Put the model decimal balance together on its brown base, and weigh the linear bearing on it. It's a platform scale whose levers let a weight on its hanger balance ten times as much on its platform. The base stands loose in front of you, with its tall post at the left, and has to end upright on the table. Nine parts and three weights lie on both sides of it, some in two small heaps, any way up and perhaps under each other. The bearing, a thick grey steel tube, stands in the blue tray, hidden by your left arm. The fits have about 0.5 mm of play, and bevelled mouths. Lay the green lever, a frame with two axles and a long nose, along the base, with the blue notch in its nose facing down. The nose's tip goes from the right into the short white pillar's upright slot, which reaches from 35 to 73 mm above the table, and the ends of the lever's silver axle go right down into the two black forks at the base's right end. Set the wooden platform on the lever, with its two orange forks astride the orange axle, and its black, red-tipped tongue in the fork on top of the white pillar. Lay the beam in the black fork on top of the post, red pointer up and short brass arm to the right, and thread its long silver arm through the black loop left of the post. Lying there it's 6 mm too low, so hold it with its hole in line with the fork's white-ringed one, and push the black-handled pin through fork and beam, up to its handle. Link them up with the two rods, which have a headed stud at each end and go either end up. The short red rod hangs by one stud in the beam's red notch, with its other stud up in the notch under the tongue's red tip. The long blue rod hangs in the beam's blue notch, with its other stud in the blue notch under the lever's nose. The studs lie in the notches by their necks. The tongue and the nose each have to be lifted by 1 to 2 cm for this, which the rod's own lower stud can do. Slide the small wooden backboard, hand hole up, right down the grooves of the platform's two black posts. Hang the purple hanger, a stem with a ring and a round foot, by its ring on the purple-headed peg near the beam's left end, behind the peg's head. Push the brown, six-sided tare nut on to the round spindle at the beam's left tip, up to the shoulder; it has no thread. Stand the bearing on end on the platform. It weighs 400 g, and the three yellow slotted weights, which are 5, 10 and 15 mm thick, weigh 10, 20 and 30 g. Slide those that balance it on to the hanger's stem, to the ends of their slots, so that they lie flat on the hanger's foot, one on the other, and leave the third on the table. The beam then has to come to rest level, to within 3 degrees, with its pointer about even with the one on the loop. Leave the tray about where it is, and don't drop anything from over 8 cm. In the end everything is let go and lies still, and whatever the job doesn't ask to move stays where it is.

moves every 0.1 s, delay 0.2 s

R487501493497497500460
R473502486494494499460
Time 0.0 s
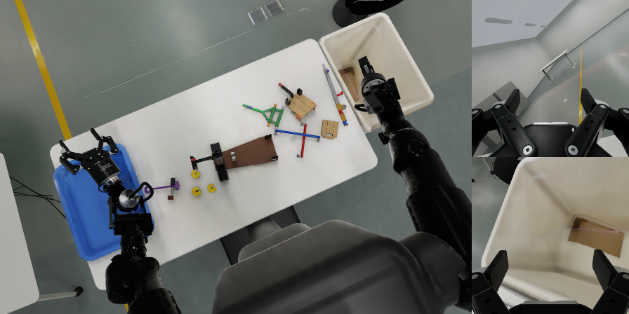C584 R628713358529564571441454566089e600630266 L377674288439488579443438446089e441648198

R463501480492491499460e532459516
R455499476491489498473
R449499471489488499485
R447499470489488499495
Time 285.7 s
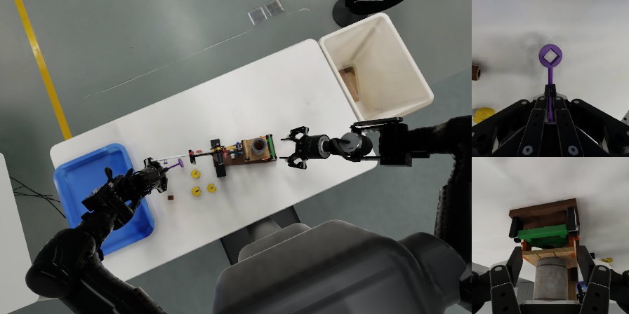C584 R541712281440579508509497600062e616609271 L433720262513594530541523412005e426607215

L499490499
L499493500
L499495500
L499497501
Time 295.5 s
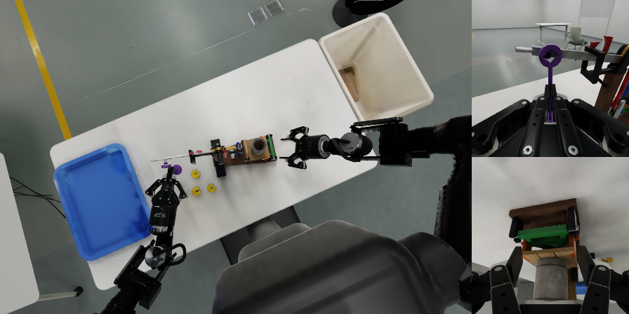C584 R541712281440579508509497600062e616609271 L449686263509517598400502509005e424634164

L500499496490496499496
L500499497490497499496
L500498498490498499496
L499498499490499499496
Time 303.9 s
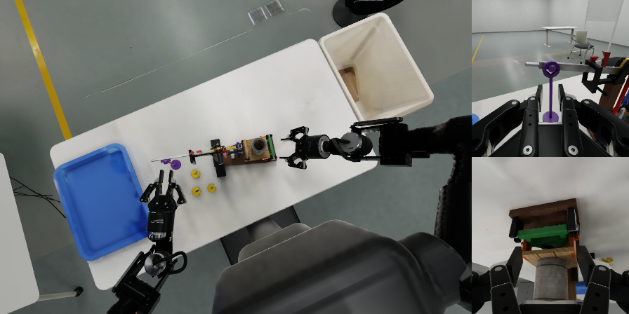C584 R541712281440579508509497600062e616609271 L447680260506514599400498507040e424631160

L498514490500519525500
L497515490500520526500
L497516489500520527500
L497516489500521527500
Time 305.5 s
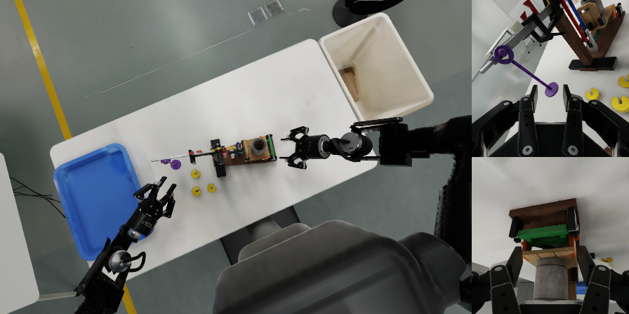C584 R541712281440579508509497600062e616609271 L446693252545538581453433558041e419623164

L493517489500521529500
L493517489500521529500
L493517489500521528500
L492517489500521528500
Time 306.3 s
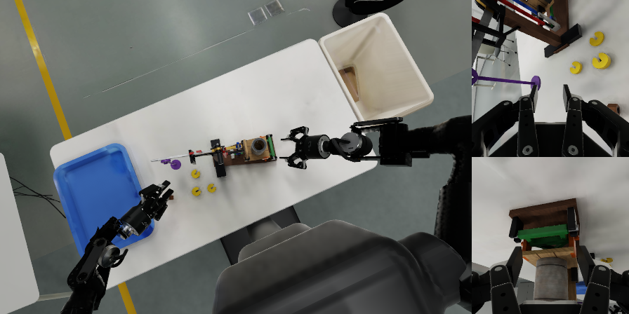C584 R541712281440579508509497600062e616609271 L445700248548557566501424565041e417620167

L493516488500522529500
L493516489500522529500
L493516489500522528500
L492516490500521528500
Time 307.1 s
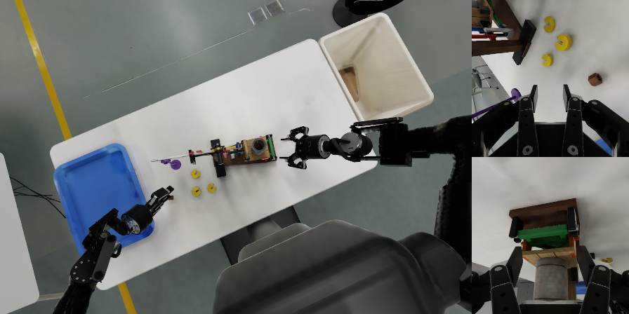C584 R541712281440579508509497600062e616609271 L443708243539577551552436557041e416616169

L492515490501521528500
L492514491501522528500
L492514491501522528500
L492514491501522528500
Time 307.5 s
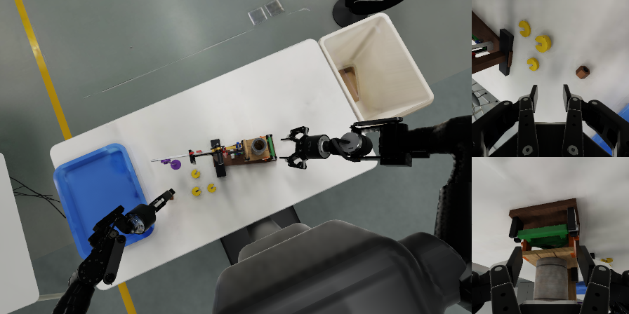C584 R541712281440579508509497600062e616609271 L442712240529584545572450547041e415615170

L493514492501522528500
L494514492501521528500
L495510495501517522500
L496509495501516521500
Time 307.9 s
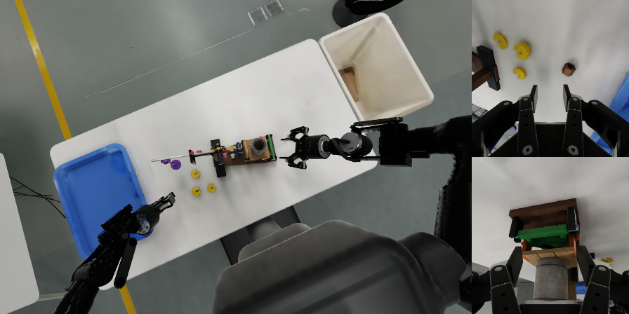C584 R541712281440579508509497600062e616609271 L440716238516590540590470533041e415616172

L496508496501514519500
L497508496501514518500
L497508496501513517500
L497507496501513516500
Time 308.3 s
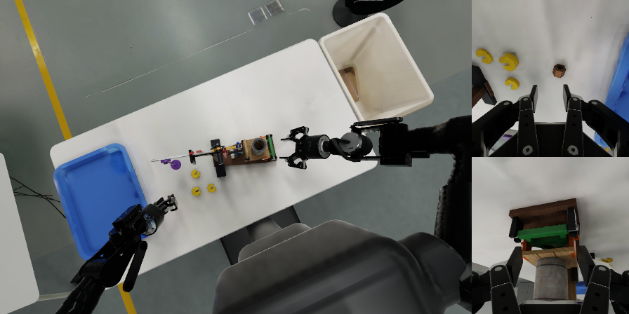C584 R541712281440579508509497600062e616609271 L439718236508592539596482523041e415616173

L497507496500513516500
L498506497500512514500
L499504498500509511500
L500503498500506507500
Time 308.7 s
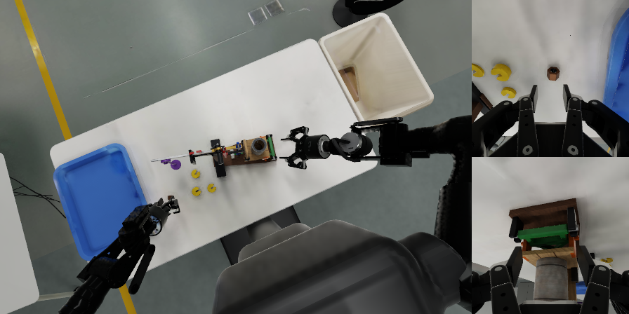C584 R541712281440579508509497600062e616609271 L438720235499592539599495513041e416618174

L500502499500504505500
L501501499500503503500
hold
hold
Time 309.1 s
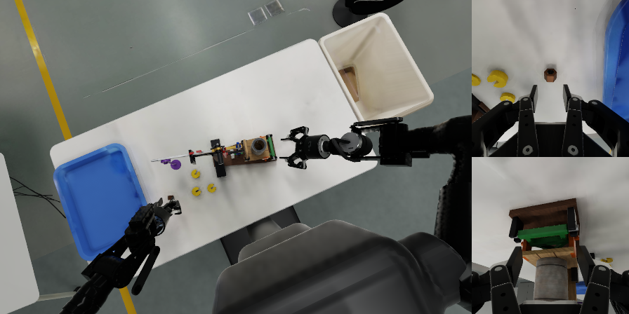C584 R541712281440579508509497600062e616609271 L438720235496592539600500510041e416619175

hold
hold
hold
L500508501
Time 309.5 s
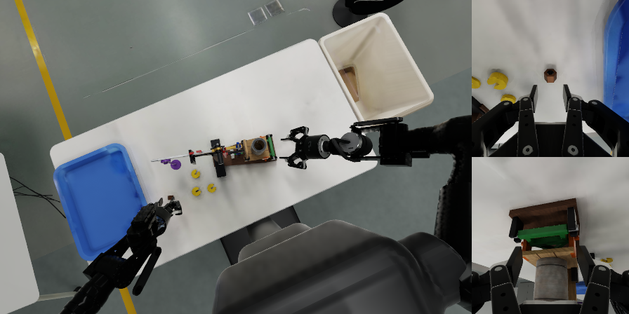C584 R541712281440579508509497600062e616609271 L438720235496592539600501508041e416619176

L500514502
L499519503500498499500
L499517502
L499517502
L499516501
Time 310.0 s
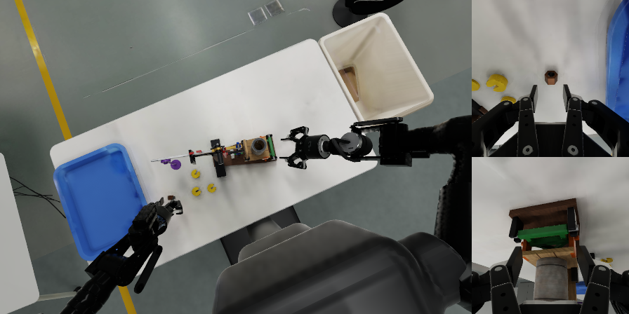C584 R541712281440579508509497600062e616609271 L438723236496592539600501508041e416621176

L499515501
L499514501
L499513501
L499512501
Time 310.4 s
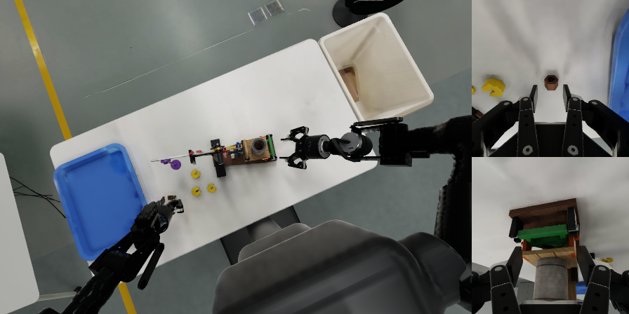C584 R541712281440579508509497600062e616609271 L438726236496592539600501509041e417623177

L499510501
L499509501
L499509501
L499507500
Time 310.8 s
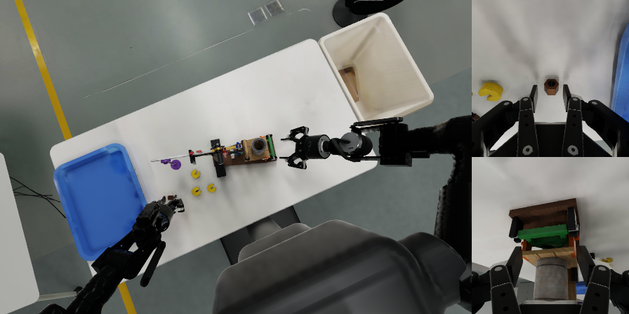C584 R541712281440579508509497600062e616609271 L438729237496592539600501509041e418625178

L499505500
L499504500
L499503500
L499502499
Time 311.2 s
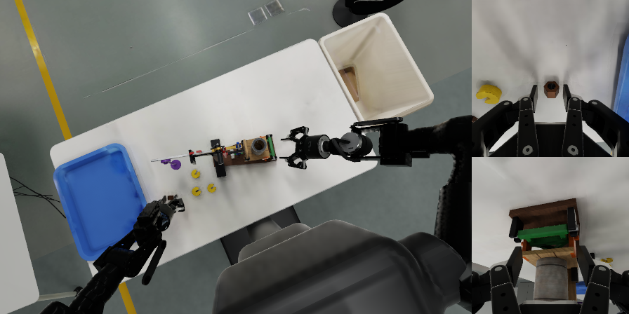C584 R541712281440579508509497600062e616609271 L438730237496592539600501509041e418625179

hold
hold
hold
L500500500500500500460
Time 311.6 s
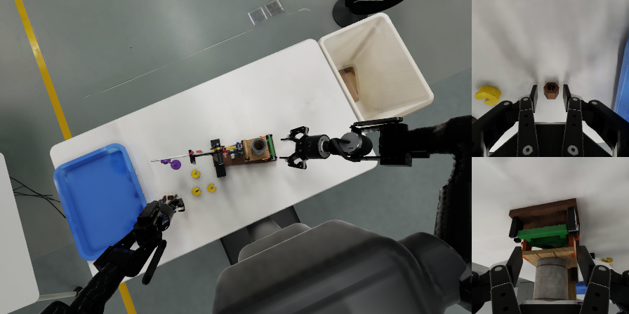C584 R541712281440579508509497600062e616609271 L438730237496592539600501509041e418626179

L500500500500500500460
L500500500500500500473
L500500500500500500479
L500500500500500500479
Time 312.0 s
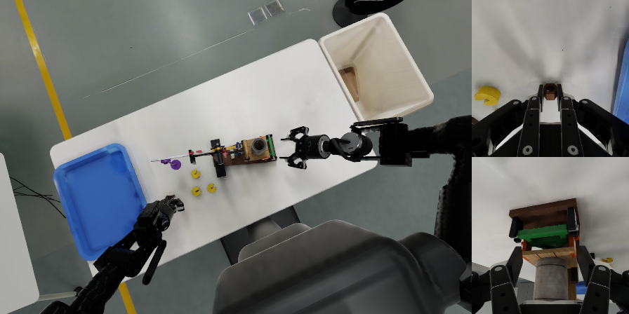C584 R541712281440579508509497600062e616609271 L438730237496592539600501509022e418625178

L500500500500500500479
L500494500
L500488500
L500477500
L499468501
L498460502
L498456501
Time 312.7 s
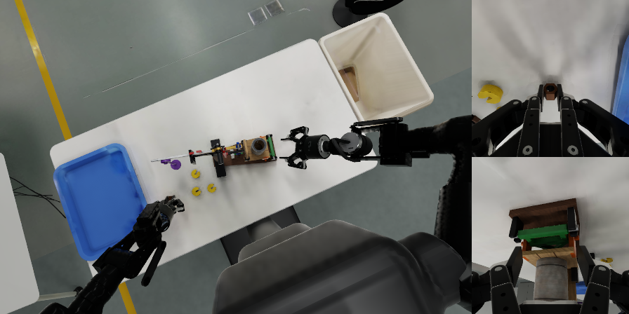C584 R541712281440579508509497600062e616609271 L439728236496592538600500509022e418624178

L499464501
L499473501
L499482501
L499488501
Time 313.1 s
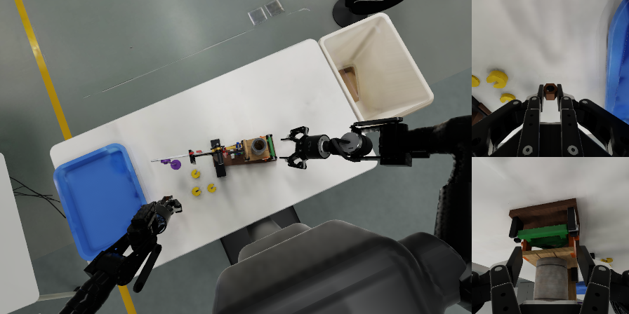C584 R541712281440579508509497600062e616609271 L438719236496592538600500510023e416619176

L499492501
L499495501
L499498501
hold
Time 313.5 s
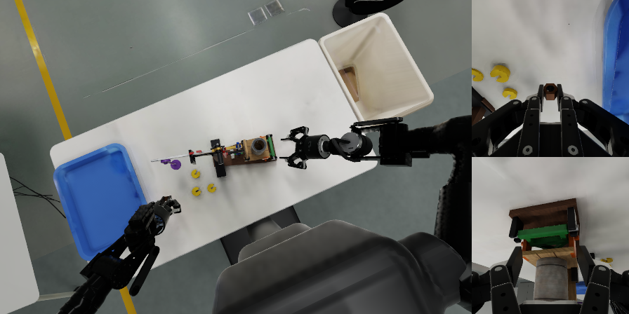C584 R541712281440579508509497600062e616609271 L438716236496592539600500509023e415617175

L499502501
L500503500
L500503500
L500503500
L501502500
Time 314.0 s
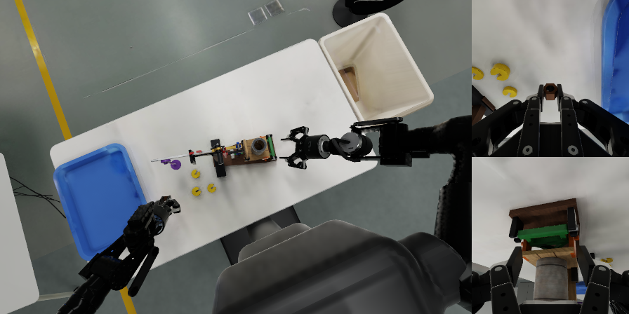C584 R541712281440579508509497600062e616609271 L438716237496592539600501510023e415617175

L501502500
L501501499
hold
hold
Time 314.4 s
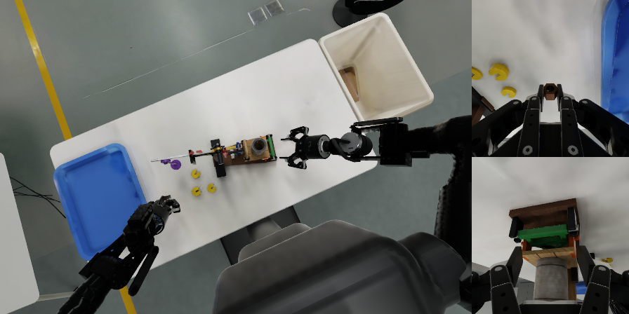C584 R541712281440579508509497600062e616609271 L438716237496592539600501509023e415617175

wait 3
L499492505501508502490
L498484510501515503490
L496476515501522505490
L494470519501527506490
L493467521501530507490
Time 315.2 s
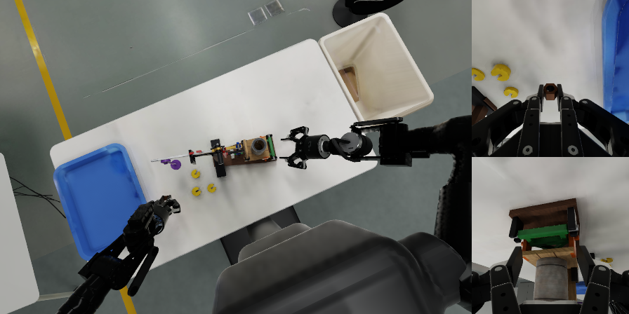C584 R541712281440579508509497600062e616609271 L438714238498592540600502500022e415615176

L492465521501532507490
L492465521501532508490
L492464521501533508490
L491464521501533509490
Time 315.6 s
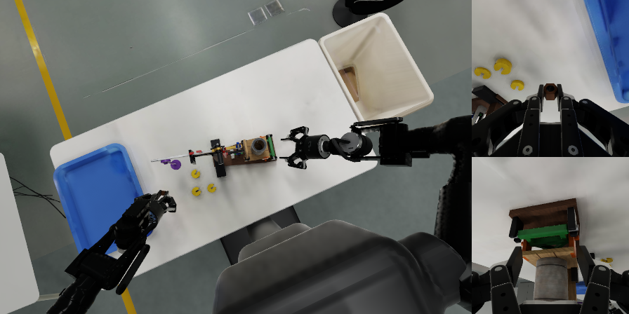C584 R541712281440579508509497600062e616609271 L437707243504591541597507476022e414610177

L490464521501533509490
L489464521501533509490
L489464521501533509490
L489463521500533509490
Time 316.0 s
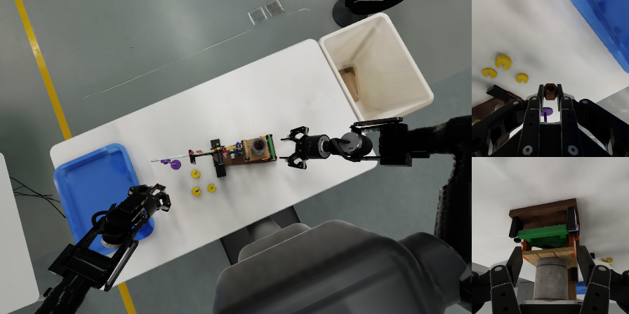C584 R541712281440579508509497600062e616609271 L436699248509591541587513452022e413604179

L489463521500533509490
L489463521500533509490
L489463522501533509490
L490463522501533509490
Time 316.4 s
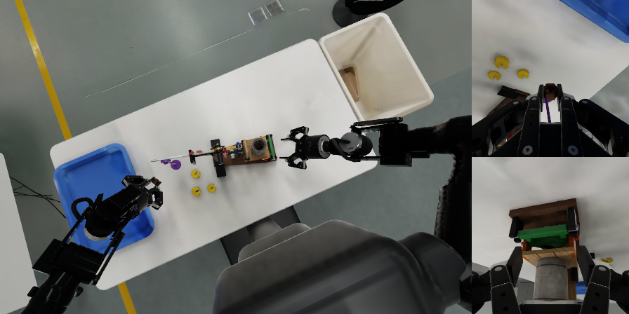C584 R541712281440579508509497600062e616609271 L434692252513591538573517434022e413600182

L491463522501534508490e505471521
L491463522501534508490e507468523
L491462522501534508490
L491462522501534509490
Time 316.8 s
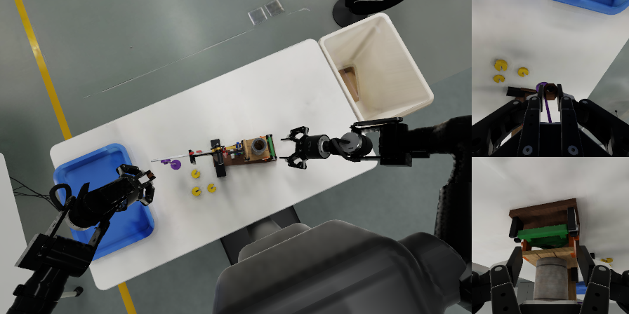C584 R541712281440579508509497600062e616609271 L433683258518592535550522416022e414593187

L492462523501534509490
L495469519501527508490
L498475515501520506490
L500481511501513505490e522464523
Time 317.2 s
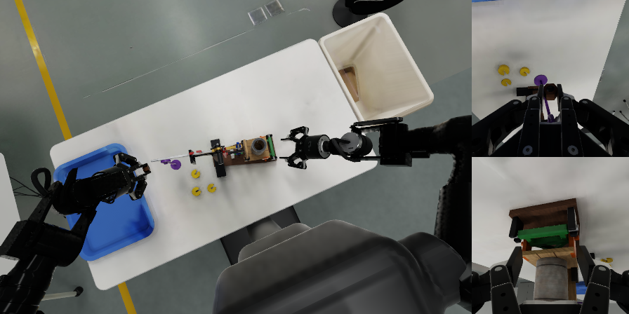C584 R541712281440579508509497600062e616609271 L432678262522593530528524407022e417585193

L503487509501508503490e519471520
L505490508501505502490
L505492507501503502490
L505494507501502501490
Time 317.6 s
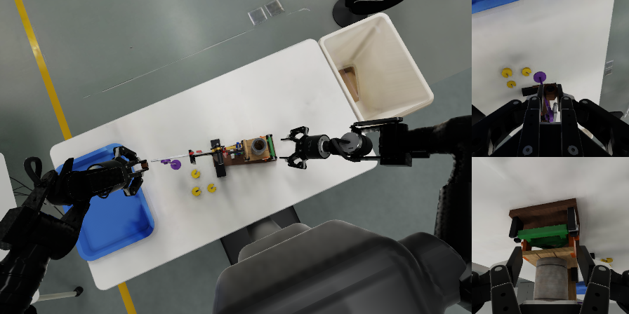C584 R541712281440579508509497600062e616609271 L433674263522593528518524405022e421578198

L504495506e512485511
L504496504e510488509
L502497504
L501497503
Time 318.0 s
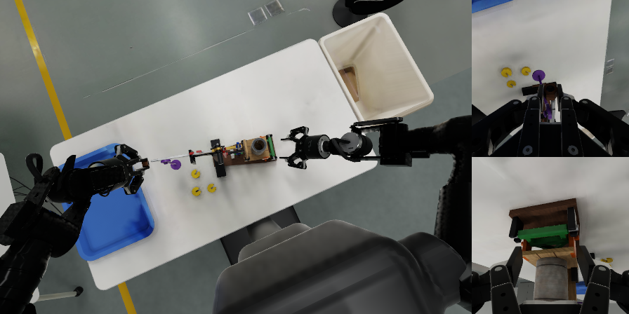C584 R541712281440579508509497600062e616609271 L433674264522594528517524404022e423575201

L501497503
L501497503
L501497503
L500498502
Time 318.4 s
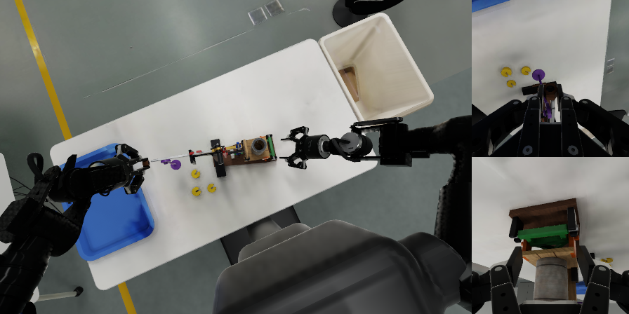C584 R541712281440579508509497600062e616609271 L434673264522593528516525405022e425573202

L500499502
hold
hold
hold
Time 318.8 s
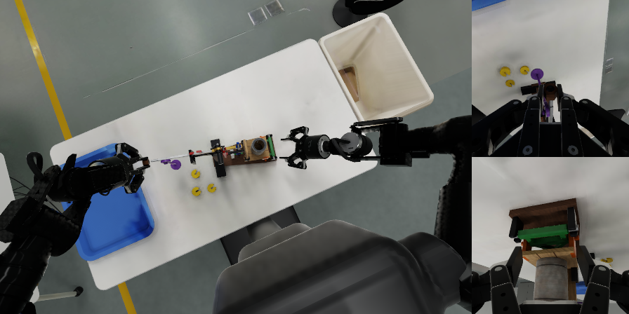C584 R541712281440579508509497600062e616609271 L434673265522593529516525405022e425573203

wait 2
L499501498
L499501498
L499501498
hold
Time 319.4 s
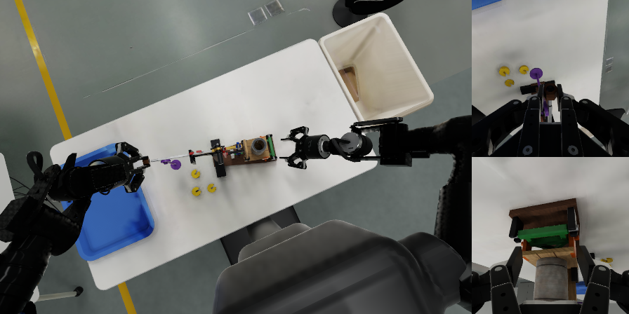C584 R541712281440579508509497600062e616609271 L434673265522593529516525405022e425573203

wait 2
L502500499
L503500500
L503500500
L504500501e508492506
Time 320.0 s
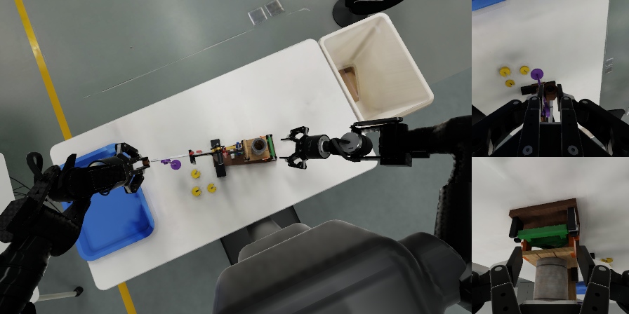C584 R541712281440579508509497600062e616609271 L434673265522593528516525405022e425573202

L504499501e510490508
L504498502
L505498502
L504499501
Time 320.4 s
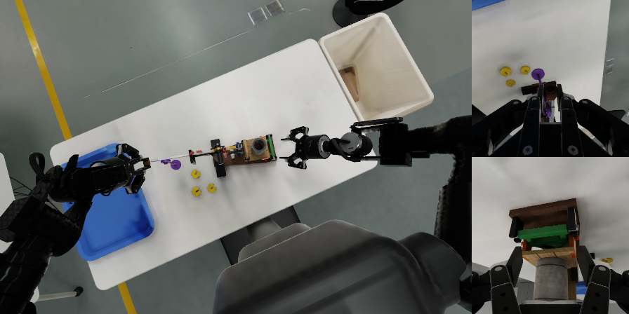C584 R541712281440579508509497600062e616609271 L434673264522594528517525405022e426572203

L504500501e510491508
L504501502e511492509
L504500503
L503500504
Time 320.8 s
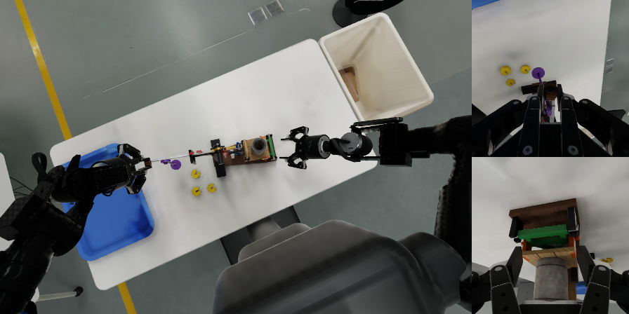C584 R541712281440579508509497600062e616609271 L435674264522594528517525405022e428570205

L504498504
L504497504
L505497504e511492508
L506497503e512491508
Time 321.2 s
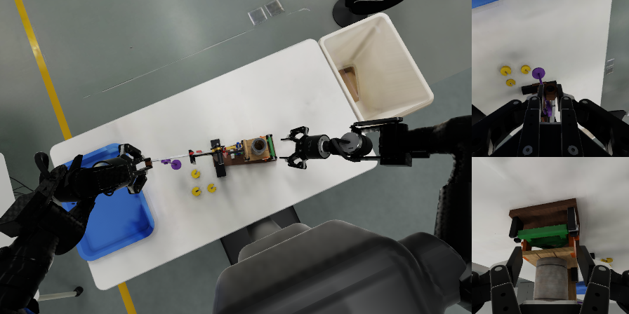C584 R541712281440579508509497600062e616609271 L435674264521594528517525405022e429569206

L507498502
L507499501
L508500502
L508500504
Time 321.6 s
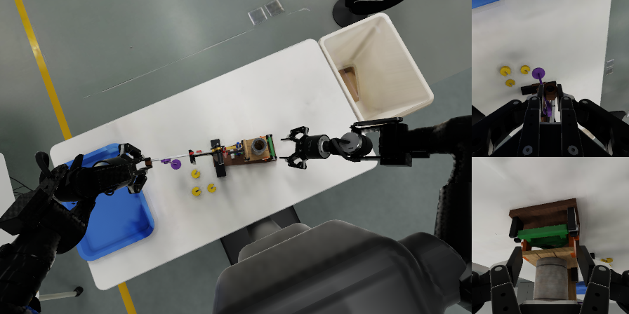C584 R541712281440579508509497600062e616609271 L435674264520594528517525405022e431568208

L509499504
L509498504e511494508
L509497504e510494507
L509497504
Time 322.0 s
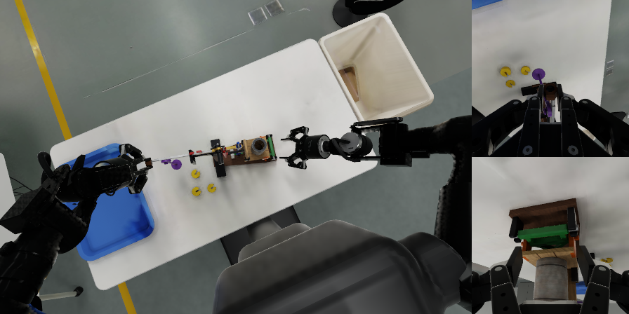C584 R541712281440579508509497600062e616609271 L435674264520594528517525405022e432567209

L509497504
L509497503
L509497503
L509497503
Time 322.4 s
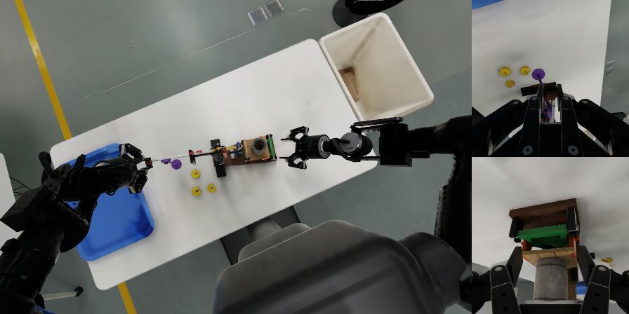C584 R541712281440579508509497600062e616609271 L435674264519594528517525405022e433567210

L509497503
L509498503
L509498503
L509498503
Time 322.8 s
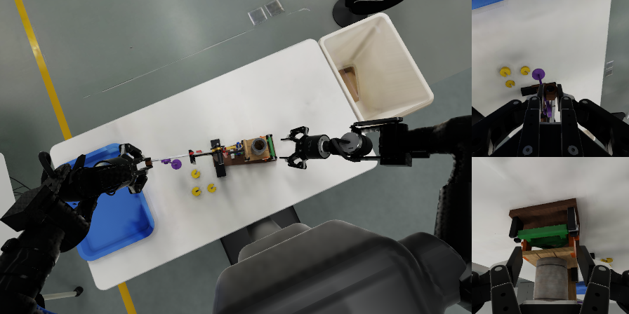C584 R541712281440579508509497600062e616609271 L435674264520594528517525405022e434566210

L509498503
L509498503
L509498503
L507497503
L505497503
L503497503
L501497503
L499497502e505497503
L498497501501502499490e505497504
L499498501
L500497501
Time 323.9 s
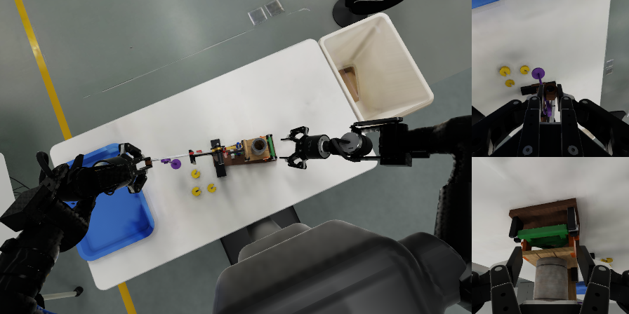C584 R541712281440579508509497600062e616609271 L435674264521594528517525405022e434566210

L500498503
L501499504
L502499504
L503498505e509497508
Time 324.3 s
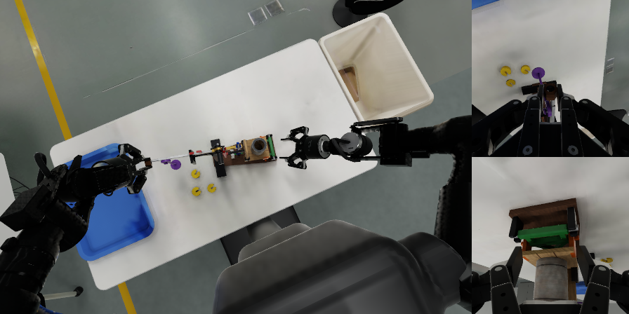C584 R541712281440579508509497600062e616609271 L435674264521594528516525404022e435566211

L503497504e510496507
L504496504
L505496503
L506497502
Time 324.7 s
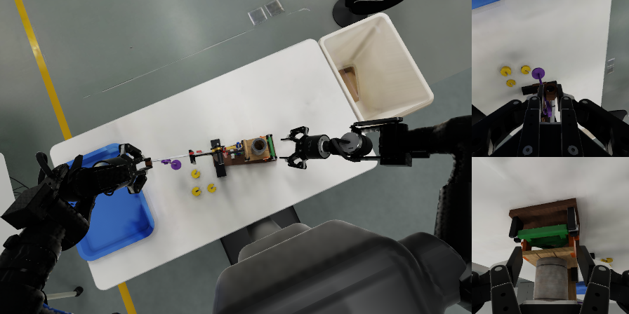C584 R541712281440579508509497600062e616609271 L436674265521594528516525404022e436565212

L505500501
L504501502
L504501503e508498507
L504500504e509498508
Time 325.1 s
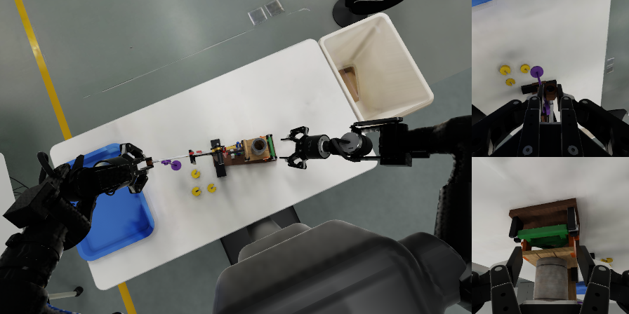C584 R541712281440579508509497600062e616609271 L437674265521594528516525404022e437565213

L504500504
L504498503
L503498503
L503498503
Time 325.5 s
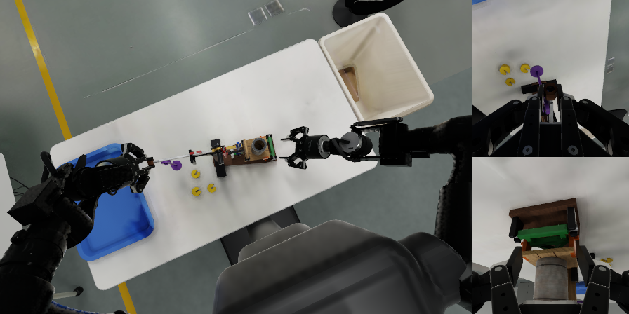C584 R541712281440579508509497600062e616609271 L437674265521594528516525404022e438565214

L502498502
L502498502
L501498502
L501498502
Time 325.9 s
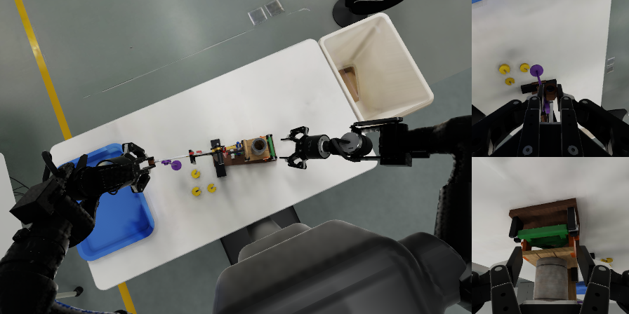C584 R541712281440579508509497600062e616609271 L438674265521594528516525404022e439564214

hold
hold
hold
hold
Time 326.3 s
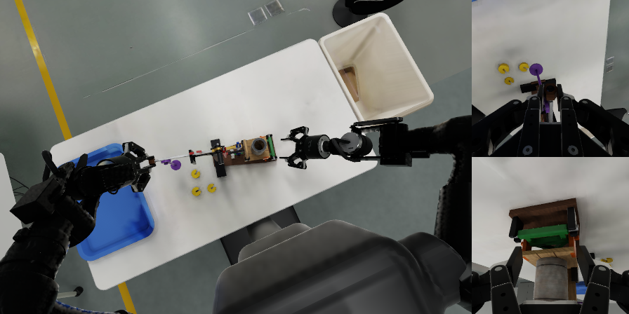C584 R541712281440579508509497600062e616609271 L438673266522593529515526405022e439564214

hold
L499500500
L498500500
L499501500500500498490
L499502501501500495490
L500501501501497497490
L501500501501495500490
L502500499500496503490
